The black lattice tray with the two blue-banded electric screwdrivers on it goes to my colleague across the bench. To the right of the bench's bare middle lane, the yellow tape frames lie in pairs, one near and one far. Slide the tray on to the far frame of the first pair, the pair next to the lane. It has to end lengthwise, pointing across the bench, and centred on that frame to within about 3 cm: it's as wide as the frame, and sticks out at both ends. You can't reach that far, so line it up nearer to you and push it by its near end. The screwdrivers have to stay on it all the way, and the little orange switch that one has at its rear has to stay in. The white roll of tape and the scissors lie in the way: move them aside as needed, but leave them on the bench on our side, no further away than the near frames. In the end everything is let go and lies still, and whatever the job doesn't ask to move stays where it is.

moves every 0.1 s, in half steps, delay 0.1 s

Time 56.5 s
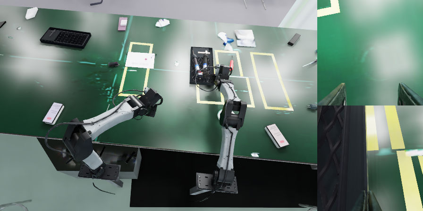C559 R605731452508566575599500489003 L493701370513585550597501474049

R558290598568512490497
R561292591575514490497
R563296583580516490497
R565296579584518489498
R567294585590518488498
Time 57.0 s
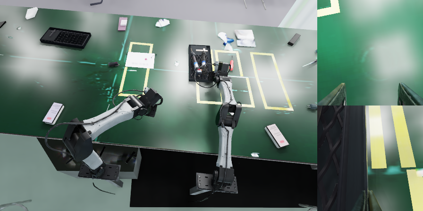C559 R604732458505566575600501492003 L493701370513585550597501474049

R569308589590518488498
R569318589590520488497
R565364572575518490498
R562410557561518490498
R558438536548516492498
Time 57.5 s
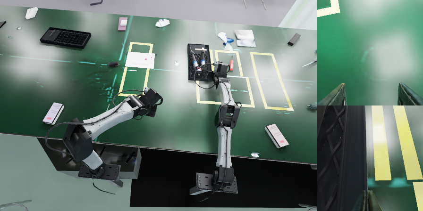C559 R604733462504560580600501494003 L493701370513585550597501474049

R500500500500500500498
R500500500
hold
hold
hold
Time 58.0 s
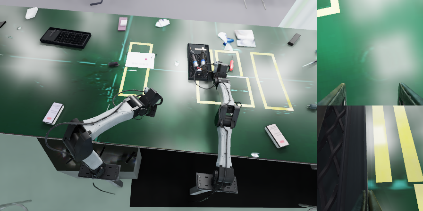C559 R604733462504560580600501494003 L493701370513585550597501474049

R500500500
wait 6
R500500500500500500514
R500502500500500500507
hold
R510500501
R506500501
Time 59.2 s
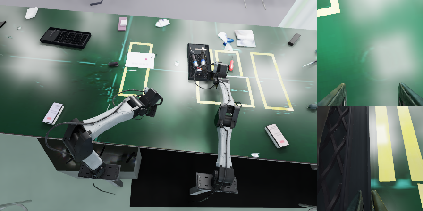C559 R603733462503560580600502495010 L493701370513585550597501474049

R506500501
R506498501
R506498501508502497500
R506500501515502497500
R507492503521502496500
R506490506523502494500
R506494506517502496500
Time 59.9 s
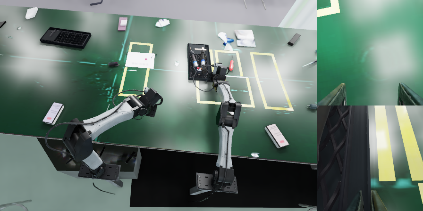C559 R603734462503555584600502495010 L493701370513585550597501474049

R508496504509502496500
R505500504
R507500503
R507500503
R505500504
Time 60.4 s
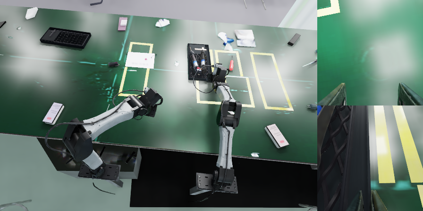C559 R603733462504551586600501495010 L493701370513585550597501474049

R507500503
R507500503
R507500503
R507500503
R507500503
R507500503
R507500503
R505464497503504498500
R505428489503508498500
R503404462498508497500
R500382440493506497500
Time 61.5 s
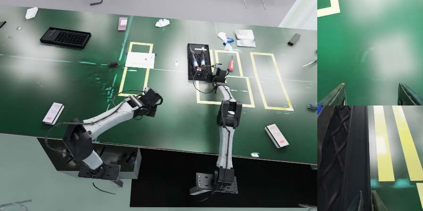C559 R603733460504553585600501494009 L493701370513585550597501474049

R489384418494504499512
R480390412497504499512
R490412406501508497518
R516432405499516496511
R535440416503522493514
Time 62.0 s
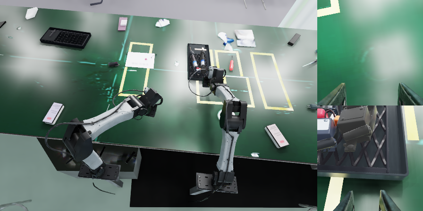C559 R588726439496565576600503503029 L493701370513585550597501474049

R545436434506524491508
R558428471513524491505
R560426503518524491500
R569430521519524489500
R572438521519526489500
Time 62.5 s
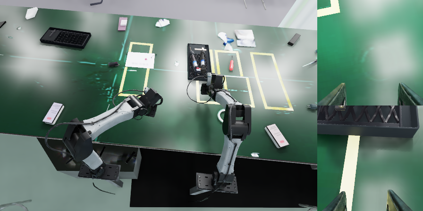C559 R583726426494570571600505503039 L493701370513585550597501474049

R572438521519524489500
R572438521519524489500
R564442520518522491500
R556450515513518491500
R539466512510514493500
